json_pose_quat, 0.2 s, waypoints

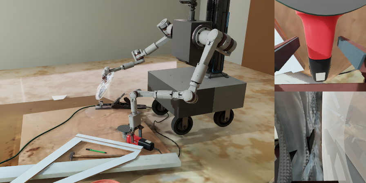R 599 -203 310, 23 97 -11, -76 11 -65, 22. L 516 257 37, -5 8 -100, -85 -53 0, 77. Camera 1020 1682 937, -32 -88 -34, -94 34 0
{"right": {"position": [0.599, -0.203, 0.310], "rotation": [0.635, -0.636, 0.387, 0.209], "gripper": 0.022}, "left": {"position": [0.516, 0.257, 0.037], "rotation": [0.024, -0.873, 0.485, 0.040], "gripper": 0.077}}

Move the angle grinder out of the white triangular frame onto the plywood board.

{"right": {"gripper": 0.000}, "left": {"position": [0.516, 0.256, 0.034], "rotation": [0.023, -0.874, 0.484, 0.040], "gripper": 0.078}}
